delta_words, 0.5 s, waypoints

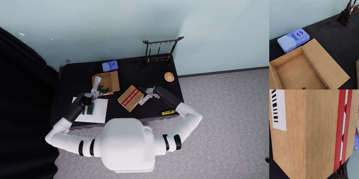R 20 1208 433, -65 69 32, -53 -71 46, 70. L -288 1128 430, 29 71 64, 91 -1 -40, 47. Camera 1264, -1 94 34, 100 1 0

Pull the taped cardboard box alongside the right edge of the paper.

R left 13 up 6 near 21 tipnear 3 cw 1 tipright 1 open 1 L right 16 up 10 near 65 cw 25 close 1
